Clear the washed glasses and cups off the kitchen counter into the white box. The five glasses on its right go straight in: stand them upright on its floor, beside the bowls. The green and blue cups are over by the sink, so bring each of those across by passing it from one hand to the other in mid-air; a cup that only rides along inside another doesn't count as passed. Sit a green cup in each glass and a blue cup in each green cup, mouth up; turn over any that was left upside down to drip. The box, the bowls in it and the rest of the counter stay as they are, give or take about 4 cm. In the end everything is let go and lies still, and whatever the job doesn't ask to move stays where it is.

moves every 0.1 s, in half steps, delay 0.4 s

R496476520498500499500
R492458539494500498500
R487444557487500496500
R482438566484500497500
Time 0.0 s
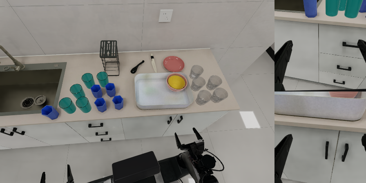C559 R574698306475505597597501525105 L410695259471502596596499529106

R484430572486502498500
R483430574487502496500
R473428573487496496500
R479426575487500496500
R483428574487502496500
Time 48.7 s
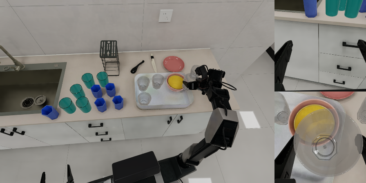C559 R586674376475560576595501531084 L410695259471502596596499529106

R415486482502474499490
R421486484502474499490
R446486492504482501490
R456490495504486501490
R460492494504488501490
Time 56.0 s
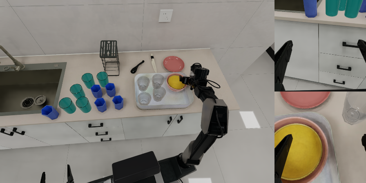C559 R593686393506558582600500492105 L410695259471502596596499529106

R540508519499508502500
R540508519498508501500
R533508516498506499500
R525506514500506500500
R522506511
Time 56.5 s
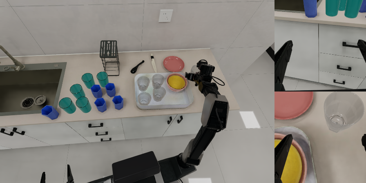C559 R605687399514557581599499484105 L410695259471502596596499529106

R519504508500504500500
R519504506
R517504507498504499500
R519504508
R513504506
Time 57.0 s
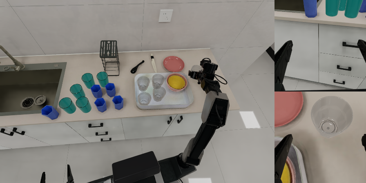C559 R611687403517557580598500480105 L410695259471502596596499529106

R510506503
R506504500
R504504499
R504502499
R502502501
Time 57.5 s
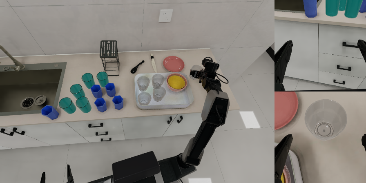C559 R614688404519558580597499478105 L410695259471502596596499529106

R502502501
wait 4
R506516527499502502500
R511530552
R508530542
R505540537
R507542544
R506538542 L494480519496500499500
R503544530 L488462538492500498500
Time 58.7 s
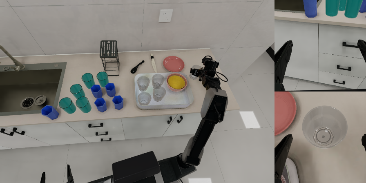C559 R616690409519558579597500477105 L410695259471502596596499529106

R500526515500500500460 L486454552489500496500
R498506508502500501460 L487452555489502496500
R497500503502500501460 L487458548490500497500
R497498503502500499460 L487456548492500498500
R497496503502500499460 L487452550492500498500
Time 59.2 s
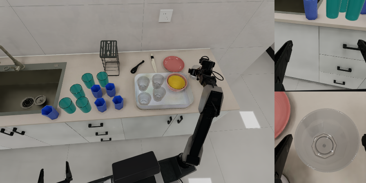C559 R618700417519559578597500477099 L408691263471505596596500529106

R498496501502500501460 L485452548492500498500
R496470493 L483444555490500497500
R493442483 L478436564489498496500
R490406472502496499490 L478428573488500498500
R489370469509492499490 L480428573488500498500
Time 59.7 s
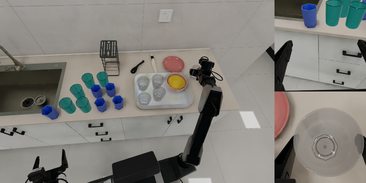C559 R618701418519559579597500477084 L406679275472513595596500528106

R483372466511490497490 L497462564492502498488
R480392463511492497490 L516498557498506499488
R475414459506492500490 L530524551498510499493
R462436455506490500490 L531526549498510499500
R452448452507490498490 L531530549496510499500
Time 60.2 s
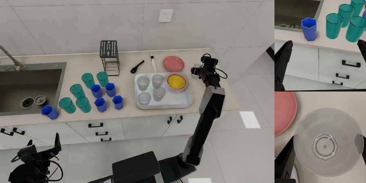C559 R615689412515562577598500481084 L401664291472522593596500529103

R444460445507490498490 L530528551498510499500
R458468466507492498490 L520520531498506499500
R458472466507492498490 L520522531498506499500
R452476458506492500490 L522520538498506499500
R437480447504488499490 L527526548498508499500
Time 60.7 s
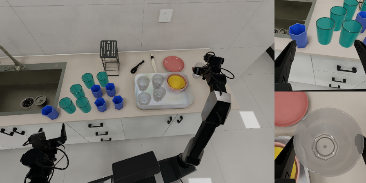C559 R609677401510561578599500486084 L407668303478522595597500522094

R456474466506492500490 L520520531498506499500
R456474466506492500490 L520518531498506499500
R450480458506492500490 L524520539498506499500
R437480447506490500490 L527526548498508501500
R457476464506492500490 L519518533498506501500
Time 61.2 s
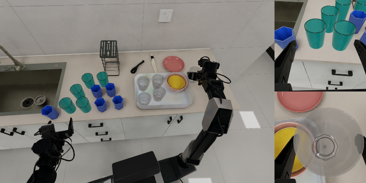C559 R598676391505561579600500494084 L412672312483523596599500517094

R459476464508492500490 L519514533500506500500
R452482458506492500490 L523512541502508501500
R442484451504490499490 L526518546500508500500
R457478464506492500490 L522516532498506499500
R465480470506492500490 L519510527
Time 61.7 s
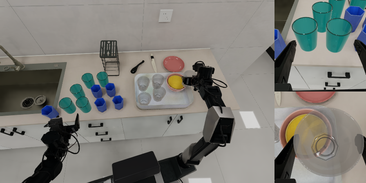C559 R588674382500561580600500499084 L416677320488525596599500513094

R468484474504494501490 L517508526500506500500
R468486474504494501490 L516506524502506501500
R474484477506496500490 L513508521
R479486481506496502490 L512506516
R481484486506496502490 L510504514500504500500
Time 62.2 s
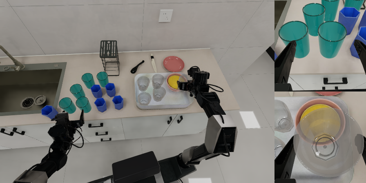C559 R579674373496561579600500505084 L421680328492525596600500508094

R485484489 L509502513
R485484489 L507500512
R485486489504496501490 L509502513
R485488489 L509502511500504500500
R490488493 L508500507
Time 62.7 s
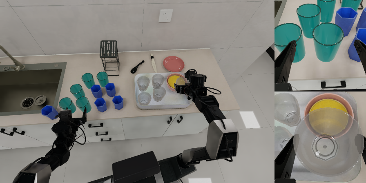C559 R574673369494561579600500508084 L423682332494525597600500506094

R493488496 L503498503
R496488499
R496488499
R498490499
R500492500
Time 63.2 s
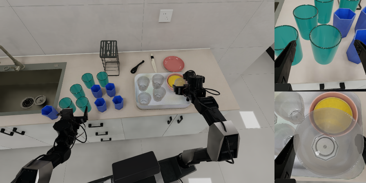C559 R571673367492561579600500510084 L424683334496525597600500505094

R499494502
hold
hold
hold
hold
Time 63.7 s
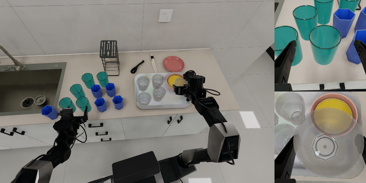C559 R571672366492560580600500510084 L424682334496525597600500504094

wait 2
R487514481 L502524515
R473526465 L501548530
R476552468 L501572538
R490566484 L501580536
R500570494 L501570532
R502576494 L498564527
R501580496499498498490 L496558526
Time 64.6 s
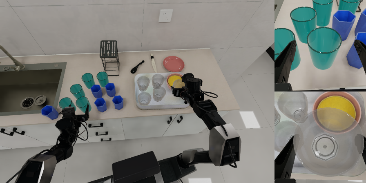C559 R568674363492558581600501509084 L425686338496523597600500504094

R502566494 L495542517
R504558493 L494534513500498500488
R502552499 L494528513502498501488
R501550498 L495522509500498500460
R501546496 L496518501496498499460
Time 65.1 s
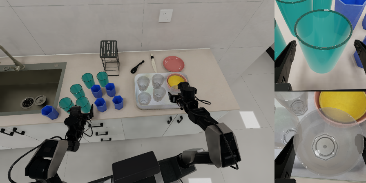C559 R567689362491557582599500510084 L426701346497525597600500503094

R503530497496500499514 L496508499498498499460
R503514497498502499512 L494506498500498500460
R502506499498500499510 L496478484500500500460
R504512495 L496456472498500499460
R504488489 L498420458500512500490
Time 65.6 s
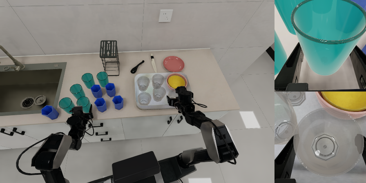C559 R567699362491558581599500511084 L426706348497523597600500504068

R503464482 L502398453504524499490
R484432483502488501506 L506388452506528500490
R466422481503476503506 L517386457506528500490
R455436484503474503500 L538412478504524499490
R454454488504476501500 L552438499504522499490
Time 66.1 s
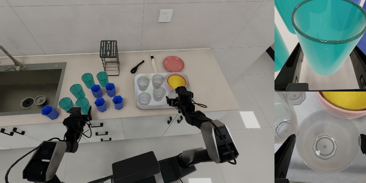C559 R567697362491558581599500511094 L427698342504527596600500496068

R452468487500476500500 L567462508502522499490
R451472489500476500500 L573476514500524500490
R450470491502476501500 L576482519502524501490
R451474489499476502500 L575486521502522499490
R449474489499476502500 L577490522501524498490
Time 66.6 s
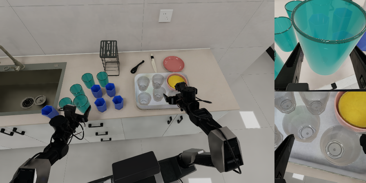C559 R558682359476555580596501529100 L435679336525525594596500474068

R449474490500476500500 L577490522500524500490
R449478490498476499500 L575490523502524501490
R449478490498476499500 L577488522502524501490
R448478492500476500500 L575488521502522501490
R448478492500476500500 L577488522501524498490
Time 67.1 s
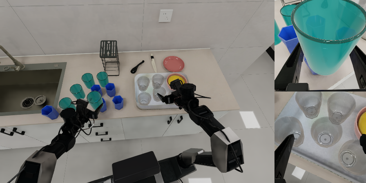C559 R546672356458551575588501548100 L453676341544525586589500455068

R448478492498476499500 L577490522501524498490
R448478492498476499500 L575490523502522501490
R448478492500476500500 L575488521502522501490
R448480492500476500500 L577486522501524498490
R450480493498476499500 L575488521501524498490
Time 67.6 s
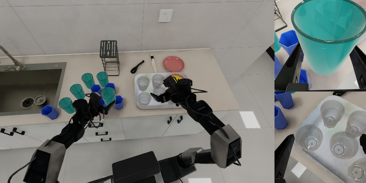C559 R534663354443549566576501565100 L471674346561525576578500437068

R454482494499478498500 L569488521502520499490
R468492496499486498500 L546490514502512499490
R471496498498488499500 L539492510502512499490
R474498496496488499500 L537492509502512501490
R476498497497488497500 L537488509502510501490
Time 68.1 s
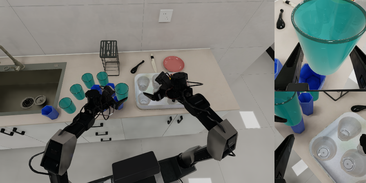C559 R522655352430546555561500579100 L489672351574525562564499423068

R480500498497490497500 L531490507501508498490
R482502499498492499500 L525492506501508498490
R486506498498494499500 L520494504502506499490
R488506498497494497500 L518494503502506499490
R488504498497494497500 L518494501
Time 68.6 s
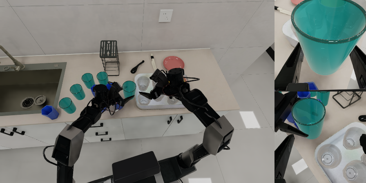C559 R516651351425545548553499585100 L498672354580525555557500418068

R486504498497494497500 L518492503500504500490
R488508498497494497500 L516494503500506500490
R492510500 L510492501
R496512501 L504494499
R498512499 L502494499
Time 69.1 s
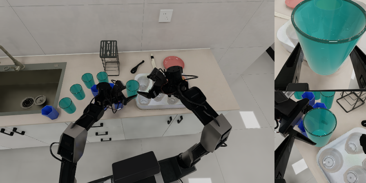C559 R513649350422545544549498587100 L503672355582525551553499415068

R498512499 L502494499
R498512499 L502494499
R498512499 L502496499
R498510499
R500506500
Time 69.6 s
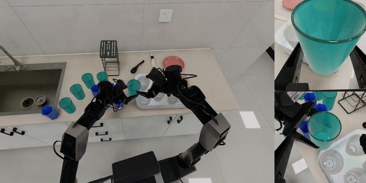C559 R512648350422545543547498588100 L504672356583525549551499414068

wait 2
R478520510
R458538521
R448554526
R451558525
R465548519498500499488
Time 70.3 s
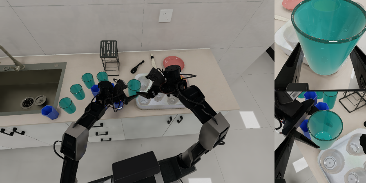C559 R511649350422546542547499588100 L504671356584525549551499414068

R476540511498500499488
R490522505498502499460
R495508503500500500460
R498500501499500502460
R496500499499500502460
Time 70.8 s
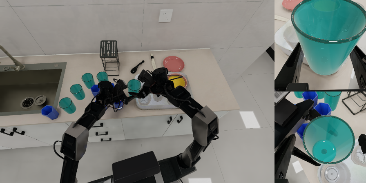C559 R501660355422546542546499589092 L504671356584525549551499414068

R496500501499500502460
R496498501499500502460
L500500500502500501529
L500500500502500501529
L501500498500500500523
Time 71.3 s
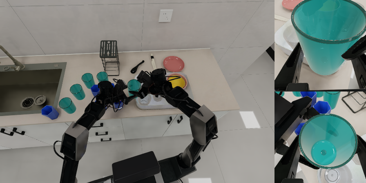C559 R500662356422547542547499588073 L504671356584525549550499414068

L500506500498500501505
R504496501 L500506500
L500504500
hold
L473496485
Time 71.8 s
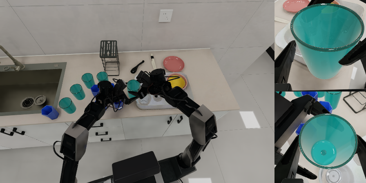C559 R500663356422547541547500588073 L504670356584524549550500414095

L448488471
L456488478
R503500503 L445488487502484499500
R507500504 L436498483500476500500
R509502505 L429508474496474501500
R512502508 L422500480500472500500
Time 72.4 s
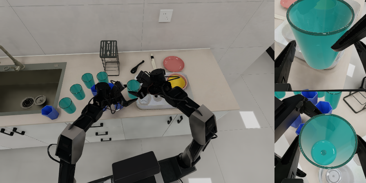C559 R500663356422547541547500588073 L500670352584525548550500413095

R516500509 L419506484500470500500
R514502509 L423514485498472499500
R512502508500504500490 L423516487500472500500
R512502508500506500490 L420518488500472500500
R513500506500508500490 L420516488498472499500
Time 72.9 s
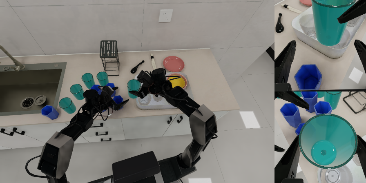C559 R500662357422546541546500589073 L486668347574524563565501424095

R512496508500508500490 L420516488498470501500
R510496507502508501490 L420516488500470500500
R510498507500508500490 L424516489500472500500
R509500505500508500490 L422518489500472500500
R508500507500510500490 L420516488500472500500
